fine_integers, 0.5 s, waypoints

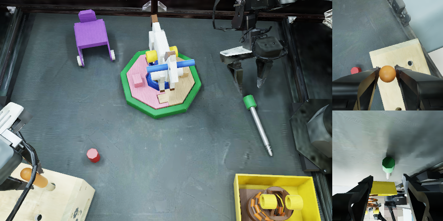R 129 -265 54, -66 -19 -73, 26 -96 1, 50. L -159 191 219, -26 -45 -86, -87 50 0, 19. Camera -261 -11 699, 44 -4 -90, 1 -100 5
12932,-26479,5426,27976,3677,-11059,5003,-15909,19122,21878,13219,-22946,3705,1905

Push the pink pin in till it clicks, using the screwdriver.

12926,-26478,5432,27975,3680,-11060,5048,-15882,19433,19725,13356,-23204,3562,0
